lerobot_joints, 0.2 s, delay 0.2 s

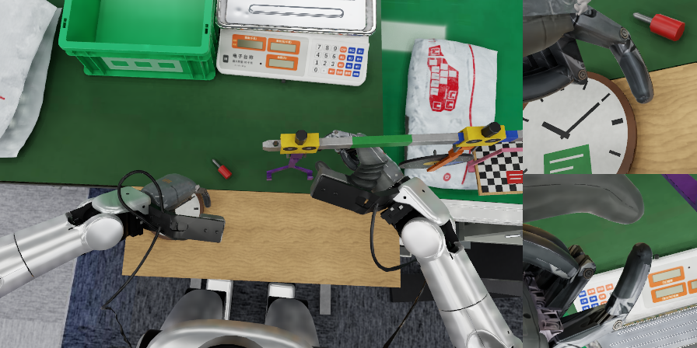R joints -19 -21 31 -96 22 19 1, 396 -106 205, 1 76 -65, 100 3 5, 18, tips 64 141 100, 66 139 130, 26 100 80, 22 99 84, 8 124 87. L joints -33 29 -69 -88 -10 -17 20, 284 114 55, -30 -31 -90, -92 35 19, 59, tips 45 -119 130, 25 -154 151, -11 -109 87, -17 -112 85, -26 -133 88. Camera 209 -22 908, 20 2 -98, 9 -100 0
{"right_j1.pos": -19.1, "right_j2.pos": -21.0, "right_j3.pos": 30.6, "right_j4.pos": -96.1, "right_j5.pos": 22.4, "right_j6.pos": 18.6, "right_j7.pos": 0.8, "right_grip.pos": 17, "right_thumb_x.pos": 64.4, "right_thumb_y.pos": 141.2, "right_thumb_z.pos": 100.4, "right_index_x.pos": 65.9, "right_index_y.pos": 139.0, "right_index_z.pos": 130.2, "right_middle_x.pos": 26.0, "right_middle_y.pos": 100.2, "right_middle_z.pos": 80.2, "right_ring_x.pos": 22.4, "right_ring_y.pos": 98.6, "right_ring_z.pos": 83.6, "right_little_x.pos": 8.2, "right_little_y.pos": 123.9, "right_little_z.pos": 87.2, "left_j1.pos": -32.7, "left_j2.pos": 29.0, "left_j3.pos": -69.0, "left_j4.pos": -87.8, "left_j5.pos": -9.5, "left_j6.pos": -16.6, "left_j7.pos": 20.0, "left_grip.pos": 56, "left_thumb_x.pos": 45.5, "left_thumb_y.pos": -118.5, "left_thumb_z.pos": 130.0, "left_index_x.pos": 24.9, "left_index_y.pos": -154.3, "left_index_z.pos": 150.8, "left_middle_x.pos": -11.1, "left_middle_y.pos": -109.1, "left_middle_z.pos": 86.9, "left_ring_x.pos": -17.1, "left_ring_y.pos": -111.6, "left_ring_z.pos": 85.2, "left_little_x.pos": -26.3, "left_little_y.pos": -133.0, "left_little_z.pos": 88.5}

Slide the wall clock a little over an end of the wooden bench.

{"right_j1.pos": -19.1, "right_j2.pos": -21.0, "right_j3.pos": 30.6, "right_j4.pos": -96.1, "right_j5.pos": 22.4, "right_j6.pos": 18.6, "right_j7.pos": 0.8, "right_grip.pos": 21, "right_thumb_x.pos": 64.4, "right_thumb_y.pos": 141.3, "right_thumb_z.pos": 100.3, "right_index_x.pos": 65.7, "right_index_y.pos": 138.2, "right_index_z.pos": 129.9, "right_middle_x.pos": 26.0, "right_middle_y.pos": 100.2, "right_middle_z.pos": 80.3, "right_ring_x.pos": 22.4, "right_ring_y.pos": 98.6, "right_ring_z.pos": 83.7, "right_little_x.pos": 8.2, "right_little_y.pos": 123.9, "right_little_z.pos": 87.2, "left_j1.pos": -31.4, "left_j2.pos": 26.6, "left_j3.pos": -68.4, "left_j4.pos": -81.7, "left_j5.pos": -12.2, "left_j6.pos": -14.8, "left_j7.pos": 15.6, "left_grip.pos": 54, "left_thumb_x.pos": 45.5, "left_thumb_y.pos": -118.5, "left_thumb_z.pos": 130.0, "left_index_x.pos": 24.9, "left_index_y.pos": -154.4, "left_index_z.pos": 150.8, "left_middle_x.pos": -11.1, "left_middle_y.pos": -109.1, "left_middle_z.pos": 86.9, "left_ring_x.pos": -17.1, "left_ring_y.pos": -111.6, "left_ring_z.pos": 85.2, "left_little_x.pos": -26.3, "left_little_y.pos": -133.0, "left_little_z.pos": 88.5}
